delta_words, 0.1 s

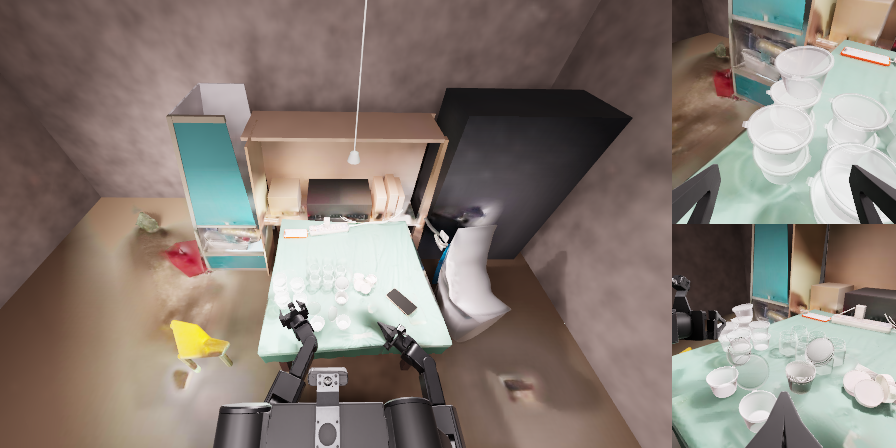R 206 1102 473, -71 -1 71, 71 1 71, 0. L -198 1178 584, -51 28 81, 84 -4 54, 81. Camera 1305, 1 72 69, 100 -2 0

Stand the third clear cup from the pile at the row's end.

R right 0 L left 14 down 17 away 19 tipnear 1 ccw 1 open 1
